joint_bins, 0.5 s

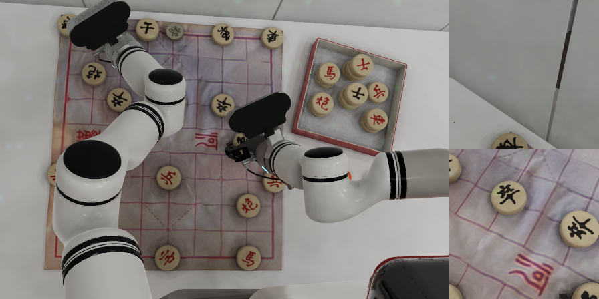R joints 77 119 -155 -70 -138 -64 255, 314 69 29, 33 15 -93, 43 -90 0, 56. L joints -53 -103 -24 -37 -10 46 62, 544 360 36, 60 42 -68, 58 -82 0, 52. Camera 153 209 870, 17 -11 -98, -1 -99 11

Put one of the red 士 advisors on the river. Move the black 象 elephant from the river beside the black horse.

139 117 129 112 140 121 136 237 130 150 126 81 124 151 131 213
